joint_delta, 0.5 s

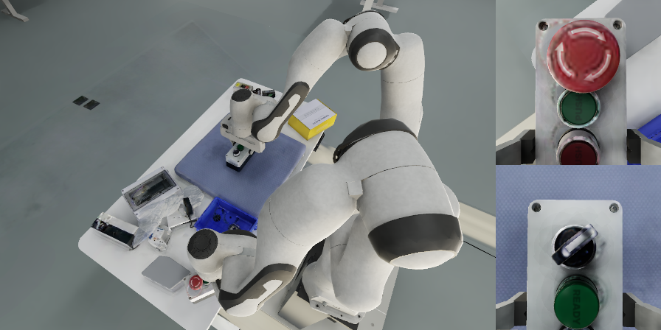R joints 2 24 18 -127 -12 149 -15, 513 -53 107, 0 2 -100, 100 -1 0, 71. L joints 22 -6 10 -164 4 157 19, 300 438 133, -2 0 -100, 82 -58 -2, 70. Camera 116 553 995, 30 -49 -82, -86 -52 0

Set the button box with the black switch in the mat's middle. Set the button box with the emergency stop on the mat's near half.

R491483510501490482500507 L392408323469413446127493
